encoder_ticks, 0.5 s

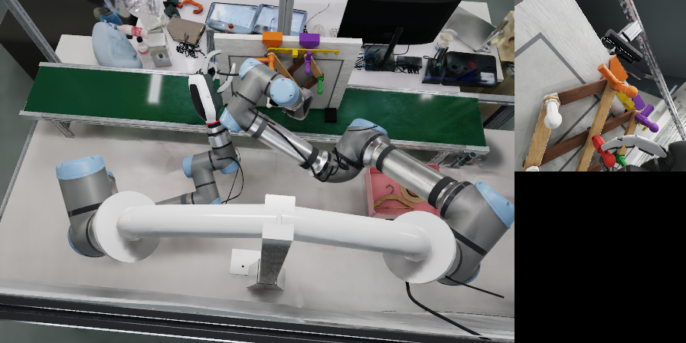R joints 45 6 61 -299 -89 44, 654 -28 468, 91 34 -24, 0 -58 -81, 14, tips -36 114 196, -34 144 198, -24 122 123, -46 121 109, -64 115 91. L joints -30 -119 -116 -87 25 -195, 595 181 673, 53 -64 56, 33 76 56, 49, tips 39 98 200, 35 162 201, 26 121 119, 47 120 105, 66 113 87. Camera -203 24 1623, 40 3 -92, 8 -100 0
2559,2114,2744,-1357,1041,2543,14,-36,114,196,-34,144,198,-24,122,123,-46,121,109,-64,115,91,1705,693,725,1059,2334,-173,49,39,98,200,35,162,201,26,121,119,47,120,105,66,113,87

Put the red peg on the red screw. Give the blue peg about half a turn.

2625,1981,2963,-1238,846,2651,0,-36,113,197,-34,144,197,-24,122,123,-46,121,109,-64,115,91,1705,693,725,1059,2334,-173,58,39,99,199,35,161,201,26,121,119,47,120,105,66,113,87
